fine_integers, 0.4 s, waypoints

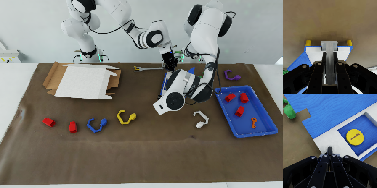R 282 206 48, 44 38 -81, 65 -76 0, 0. L 502 144 61, -57 12 -82, -24 -97 3, 15. Camera 1041 -46 876, -58 3 -82, 2 100 2
28171,20617,4766,-26287,-9724,-8418,31,50202,14394,6081,-29243,3737,9349,1483

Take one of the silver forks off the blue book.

28269,20947,4056,-26279,-9749,-8282,0,52174,14366,6025,-29019,3746,9226,0
